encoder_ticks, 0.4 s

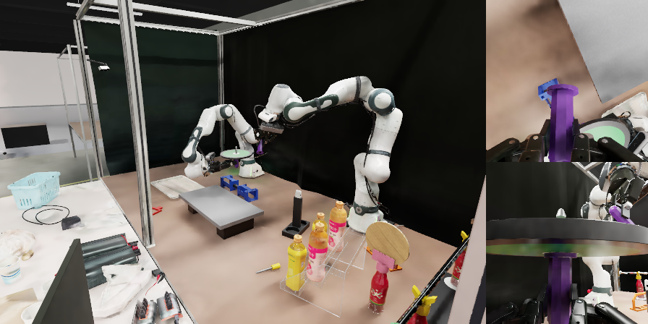R joints -2 38 14 -113 65 67 -148, 346 -183 260, -66 70 27, 72 69 -2, 28. L joints -39 -14 -12 -120 -18 126 -106, 333 54 419, 6 -41 -91, 90 -37 23, 27. Camera 1284 1222 755, -56 -78 -28, -82 58 0
2028,2483,2211,763,2791,2806,361,28,1609,1892,1913,686,1838,3477,837,27

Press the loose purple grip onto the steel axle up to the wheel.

2012,2499,2229,776,2771,2809,355,0,1592,1924,1946,749,1692,3471,874,0
